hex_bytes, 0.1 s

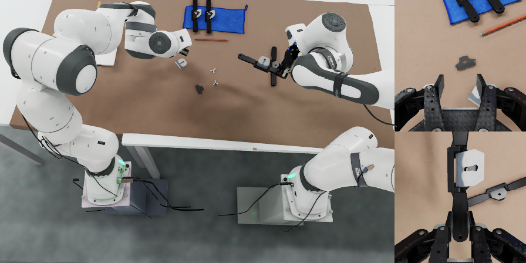R 330 963 646, -16 97 18, 44 -9 89, 24. L -87 1041 818, 8 81 59, 92 17 -36, 53. Camera 1114, 1 93 37, 100 -1 0

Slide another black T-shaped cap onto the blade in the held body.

800800800800800800FFF8077FF807800800800648
